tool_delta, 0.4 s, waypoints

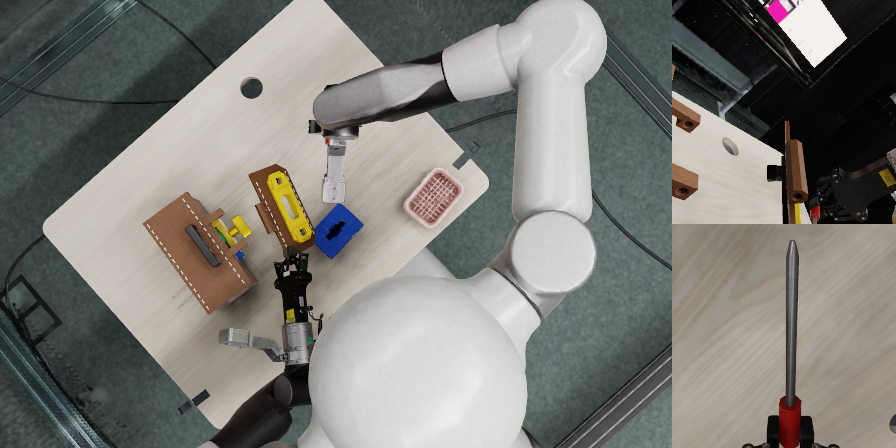R -14 1300 267, -9 99 8, -100 -10 2, 14. L -88 1248 23, -10 17 98, 62 -76 20, 5. Camera 1421, 0 100 6, 100 0 0

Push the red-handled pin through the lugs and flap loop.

R506570491488504485486 L500453517513509484495
